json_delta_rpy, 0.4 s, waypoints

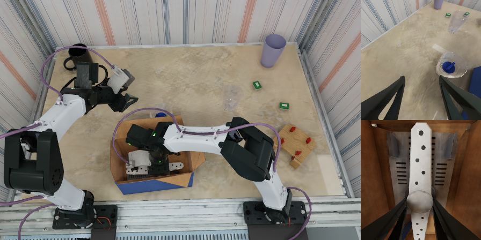R 157 83 34, -1 16 -99, 99 11 1, 42. L 385 168 155, 48 -60 -64, -78 -63 0, 60. Camera -169 -2 936, 50 0 -87, -2 -100 -1

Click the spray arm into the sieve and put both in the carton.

{"right": {"position": {"x": -0.3, "y": 0.0, "z": -0.3}, "rotation": {"roll": 0.1, "pitch": 0.0, "yaw": 0.2}, "grip": 0.60}, "left": {"position": {"x": -8.4, "y": 10.5, "z": -0.4}, "rotation": {"roll": -0.1, "pitch": 0.5, "yaw": -0.1}}}
